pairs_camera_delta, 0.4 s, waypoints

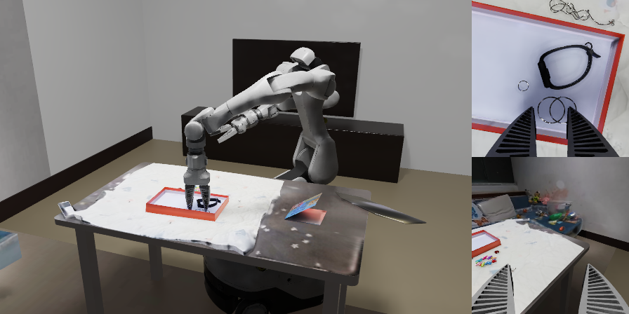R -105 -102 2181, -86 47 -20, -37 -31 88, 119. L -152 207 1708, 0 94 34, 100 3 -8, 55. Camera 808, 0 -94 -34

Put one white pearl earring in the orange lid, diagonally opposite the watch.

L: position x=+3 y=-12 z=-1 rotation rx=+0.1 ry=-0.4 rz=-0.2 grip=+1
